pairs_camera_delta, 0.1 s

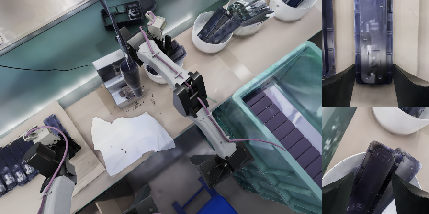R 28 -254 758, 65 -50 57, 76 48 -44, 59. L -388 159 720, -45 -34 83, 77 -62 17, 56. Camera 759, 0 -27 -96

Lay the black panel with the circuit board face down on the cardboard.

R: position x=+1 y=+0 z=+0 rotation rx=+0.3 ry=+0.4 rz=-0.1 grip=-1 | L: position x=+0 y=+0 z=+0 rotation rx=-0.1 ry=+0.1 rz=+0.0 grip=-11
